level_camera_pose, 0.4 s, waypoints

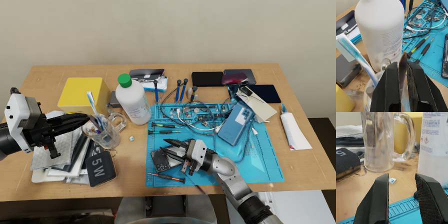R -1 407 100, -92 1 39, 39 1 92, 20. L -189 298 136, 73 41 55, 60 1 -80, 6. Camera 501, 2 89 46, 100 -2 0
R500602275408501539539501592020 L453575284573541555560501420006

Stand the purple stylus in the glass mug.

L454586284571546553559501419000
